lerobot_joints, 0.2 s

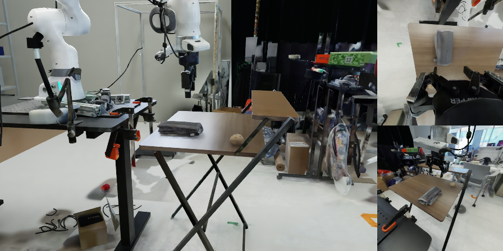R joints -35 31 23 -112 -2 138 -15, 598 -110 170, 0 19 -98, -3 98 19, 83. Camera 818 -1180 328, -20 95 -25, 98 21 0
{"j1.pos": -35.2, "j2.pos": 31.1, "j3.pos": 22.6, "j4.pos": -112.0, "j5.pos": -1.9, "j6.pos": 138.4, "j7.pos": -15.2, "grip.pos": 94}

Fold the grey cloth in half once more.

{"j1.pos": -34.4, "j2.pos": 28.6, "j3.pos": 20.3, "j4.pos": -115.4, "j5.pos": -3.4, "j6.pos": 140.4, "j7.pos": -13.3, "grip.pos": 93}
